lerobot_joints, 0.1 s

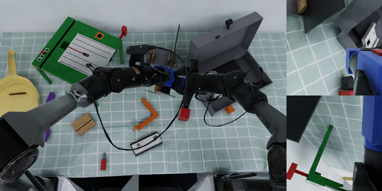R joints 7 89 -46 69 38 50, 334 -126 147, 39 63 -67, -92 21 -34, 38. L joints -43 102 -74 -38 22 -4, 330 -83 197, 37 -67 -65, -33 -75 58, 38. Camera 0 2 847, 37 -3 -93, -1 -100 3
{"right_j1.pos": 6.8, "right_j2.pos": 88.8, "right_j3.pos": -46.5, "right_j4.pos": 68.7, "right_j5.pos": 38.4, "right_j6.pos": 50.4, "right_grip.pos": 38, "left_j1.pos": -43.2, "left_j2.pos": 101.8, "left_j3.pos": -74.4, "left_j4.pos": -37.8, "left_j5.pos": 22.3, "left_j6.pos": -3.8, "left_grip.pos": 38}

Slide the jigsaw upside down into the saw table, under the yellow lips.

{"right_j1.pos": 6.8, "right_j2.pos": 88.6, "right_j3.pos": -46.2, "right_j4.pos": 69.4, "right_j5.pos": 38.9, "right_j6.pos": 49.7, "right_grip.pos": 54, "left_j1.pos": -43.1, "left_j2.pos": 102.0, "left_j3.pos": -74.6, "left_j4.pos": -37.5, "left_j5.pos": 23.0, "left_j6.pos": -4.2, "left_grip.pos": 0}
